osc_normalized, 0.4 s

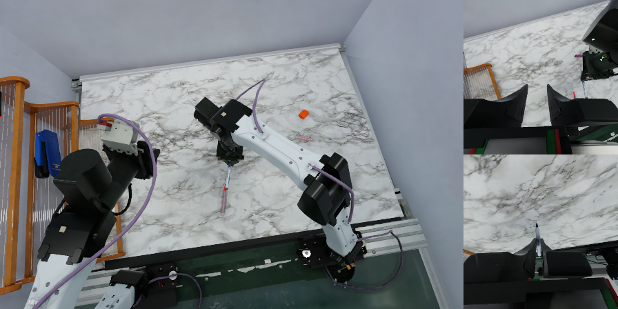R 313 -20 91, 0 -3 -100, -29 -96 2, 11. L 347 190 233, 81 -33 -49, -36 -93 2, 42. Camera 149 -1 766, 27 -4 -96, -16 -99 0

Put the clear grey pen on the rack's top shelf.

[-0.005, 0.008, -0.001, 0.000, 0.000, 0.000, 1.00, -0.163, -0.213, -0.118, -0.015, 0.017, -0.046, 0.01]
